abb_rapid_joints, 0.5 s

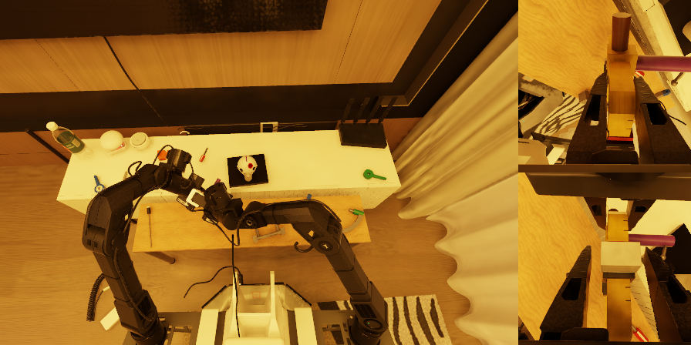R joints 68 121 -100 1 -35 -30, 335 149 185, 56 49 -66, 81 -50 31, 40. L joints -19 94 -85 40 -9 -73, 371 183 145, 12 -38 -92, 81 -49 31, 18. Camera 34 -14 982, 45 0 -89, -1 -100 0
T_ROB_R: MoveAbsJ [68.1,121.2,-100.0,1.2,-35.1,-30.0], vmax, fine, tool0;
T_ROB_R: g_MoveTo 40.0;
T_ROB_L: MoveAbsJ [-19.4,94.0,-84.8,40.4,-9.2,-73.1], vmax, fine, tool0;
T_ROB_L: g_MoveTo 17.9;

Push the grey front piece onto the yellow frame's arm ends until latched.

T_ROB_R: MoveAbsJ [73.8,115.6,-91.0,4.9,-36.6,-31.1], vmax, fine, tool0;
T_ROB_R: g_MoveTo 26.3;
T_ROB_L: MoveAbsJ [-17.5,94.1,-81.9,36.0,-14.5,-72.4], vmax, fine, tool0;
T_ROB_L: g_MoveTo 0.0;
